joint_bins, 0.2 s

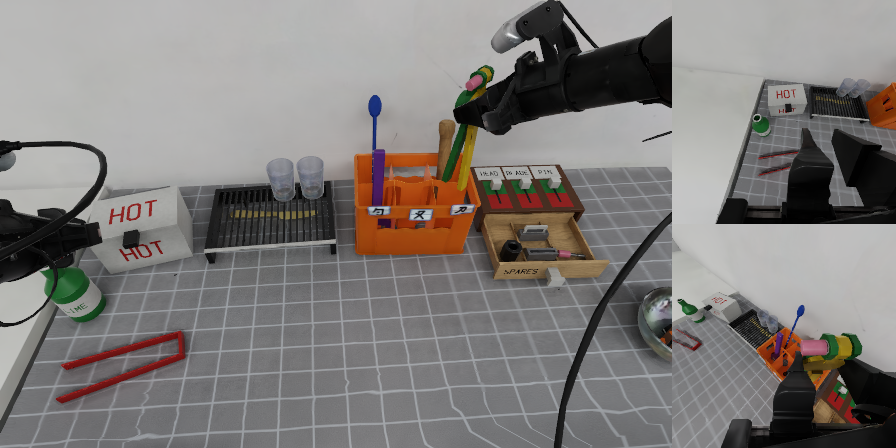R joints 5 101 -88 49 43 -63, 477 -141 290, 59 56 -57, 69 -73 0, 48. L joints 4 57 -48 5 39 -8, 285 334 277, 74 9 -67, 12 -99 0, 29. Camera 11 35 589, 66 2 -75, 0 -100 -3

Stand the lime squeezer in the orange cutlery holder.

128 128 128 128 128 128 6 128 128 128 128 128 128 76
